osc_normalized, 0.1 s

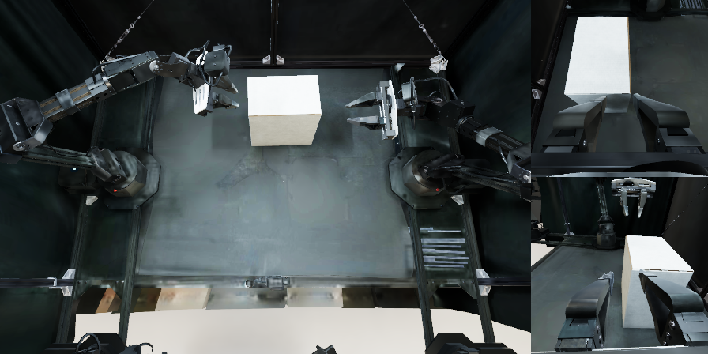R 106 -197 245, -4 100 -1, 99 4 9, 31. L 135 108 275, 3 -72 -69, -100 -3 -2, 31. Camera -315 26 1022, 30 0 -95, 0 -100 0

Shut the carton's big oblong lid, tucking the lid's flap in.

[0.000, 0.000, 0.000, -0.001, 0.001, -0.009, 0.01, -0.003, 0.033, 0.005, -0.004, 0.000, 0.003, -0.02]
